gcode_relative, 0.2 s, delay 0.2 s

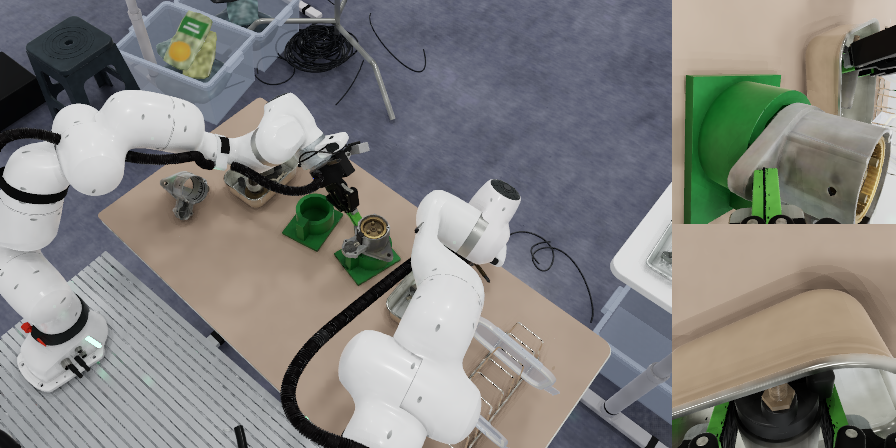R 620 -236 28, -33 14 -93, -40 -91 0, 50. L 621 3 92, -9 -75 -65, -8 -64 76, 0. Camera -37 -475 1303, 42 35 -83, 64 -77 0

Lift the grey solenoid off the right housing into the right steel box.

T1 G91 G1 X0.7 Y0.8 Z7.5 A0.0 B0.0 C0.0 S60.8
